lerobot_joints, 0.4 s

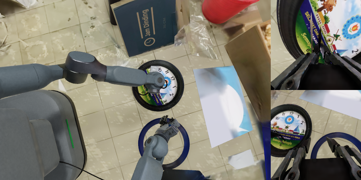R joints -4 60 -69 68 93 -23 22, 601 -103 126, 46 19 -87, 37 -93 -1, 56. L joints 17 -82 24 -32 -133 0 -65, 551 126 45, 0 -1 -100, 93 -37 1, 9. Camera 431 51 1138, 2 8 -100, 96 -29 0
{"right_j1.pos": -4.0, "right_j2.pos": 60.4, "right_j3.pos": -68.8, "right_j4.pos": 68.5, "right_j5.pos": 92.8, "right_j6.pos": -23.2, "right_j7.pos": 22.2, "right_grip.pos": 55, "left_j1.pos": 17.5, "left_j2.pos": -82.5, "left_j3.pos": 23.8, "left_j4.pos": -32.4, "left_j5.pos": -132.6, "left_j6.pos": 0.3, "left_j7.pos": -64.9, "left_grip.pos": 9}

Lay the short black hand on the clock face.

{"right_j1.pos": -4.0, "right_j2.pos": 60.4, "right_j3.pos": -68.8, "right_j4.pos": 68.5, "right_j5.pos": 92.8, "right_j6.pos": -23.2, "right_j7.pos": 22.2, "right_grip.pos": 55, "left_j1.pos": 16.6, "left_j2.pos": -84.1, "left_j3.pos": 24.3, "left_j4.pos": -28.2, "left_j5.pos": -132.6, "left_j6.pos": 1.5, "left_j7.pos": -62.9, "left_grip.pos": 0}
